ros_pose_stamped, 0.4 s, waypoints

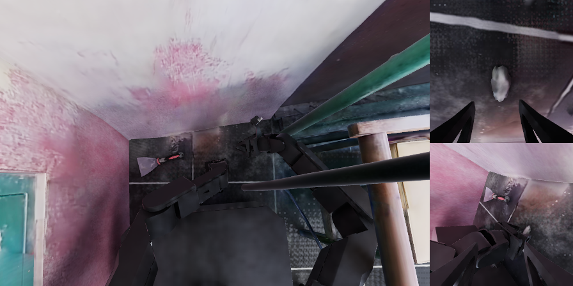R 428 -155 247, 8 79 -61, 36 -59 -72, 56. L 366 -70 43, 14 0 -99, -7 100 -1, 51. Camera 306 -11 1138, 15 -6 -99, -8 -100 4
right_pose: {position: {x: 0.4278, y: -0.1554, z: 0.2468}, orientation: {x: -0.884, y: -0.145, z: -0.117, w: 0.428}}
right_gripper: {position: 0.0556}
left_pose: {position: {x: 0.3660, y: -0.0696, z: 0.0426}, orientation: {x: -0.036, y: 0.997, z: -0.002, w: 0.073}}
left_gripper: {position: 0.0511}

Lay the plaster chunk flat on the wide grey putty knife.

right_pose: {position: {x: 0.4276, y: -0.1552, z: 0.2465}, orientation: {x: -0.884, y: -0.145, z: -0.117, w: 0.428}}
right_gripper: {position: 0.0561}
left_pose: {position: {x: 0.3634, y: -0.0674, z: 0.0299}, orientation: {x: -0.031, y: 0.997, z: 0.000, w: 0.073}}
left_gripper: {position: 0.0522}
